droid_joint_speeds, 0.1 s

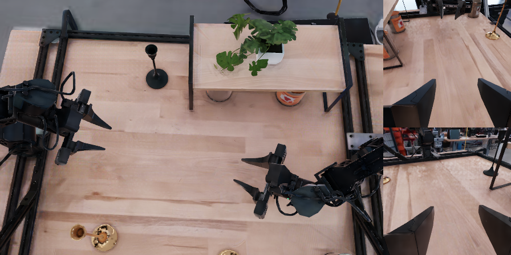R joints 33 90 20 44 49 20, -62 -115 106, 33 90 -28, 94 -34 1, 52. L joints 12 25 21 -27 19 12, -9 227 162, -15 -86 -48, -99 17 -1, 49. Camera -263 0 999, 33 2 -94, 5 -100 0

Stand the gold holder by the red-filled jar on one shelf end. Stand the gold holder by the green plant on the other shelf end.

[0.19, -0.28, 0.09, -0.41, -0.13, -0.02, 0.36, -0.87, -0.21, -0.05, -0.02, -0.51, -0.28, 0.37]
